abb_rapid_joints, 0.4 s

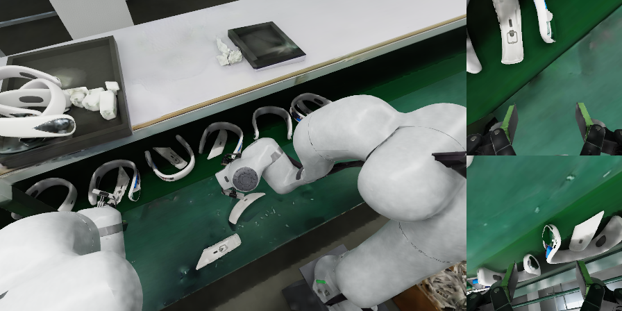R joints 0 10 17 -141 -95 155 -36, 518 -147 107, 56 -23 -80, 58 79 18, 77. L joints 6 12 2 -143 -70 169 115, 510 374 81, 39 -13 -91, -60 -79 -15, 77. Camera 84 86 952, 48 -23 -85, -43 -90 0
T_ROB_R: MoveAbsJ [0.1,9.6,16.5,-141.4,-94.7,154.8,-36.1], vmax, fine, tool0;
T_ROB_R: g_MoveTo 77.1;
T_ROB_L: MoveAbsJ [5.8,11.9,1.7,-142.6,-70.1,169.1,114.6], vmax, fine, tool0;
T_ROB_L: g_MoveTo 76.9;

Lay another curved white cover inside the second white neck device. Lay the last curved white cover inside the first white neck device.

T_ROB_R: MoveAbsJ [-1.1,0.1,15.7,-150.2,-96.9,161.2,-32.4], vmax, fine, tool0;
T_ROB_R: g_MoveTo 77.4;
T_ROB_L: MoveAbsJ [4.8,8.3,3.5,-145.6,-62.6,167.5,107.6], vmax, fine, tool0;
T_ROB_L: g_MoveTo 77.1;
